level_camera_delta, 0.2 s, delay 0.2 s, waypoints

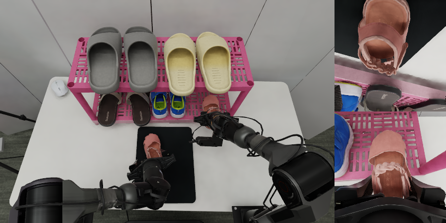R 192 761 372, 4 83 56, 100 -2 -5, 59. L -51 746 199, -13 78 62, -92 13 -36, 89. Camera 866, 1 89 46, 100 -1 0

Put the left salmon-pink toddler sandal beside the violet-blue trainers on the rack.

R516494521502498501461 L515523485505513513501
